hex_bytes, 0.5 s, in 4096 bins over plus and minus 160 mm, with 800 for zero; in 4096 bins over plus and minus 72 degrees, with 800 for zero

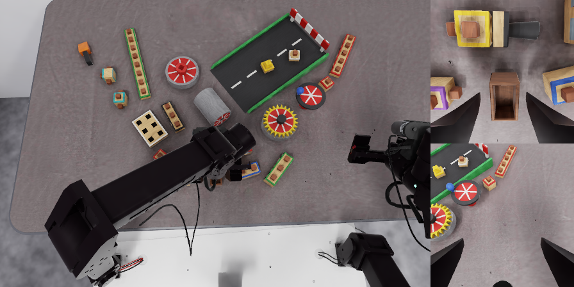R 358 574 187, 6 73 69, 100 0 -8, 92. L 0 722 137, 0 100 1, 100 0 5, 54. Camera 765, 0 95 30, 100 0 0

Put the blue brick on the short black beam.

8008008008008008000007FE7FD8938008008006B3
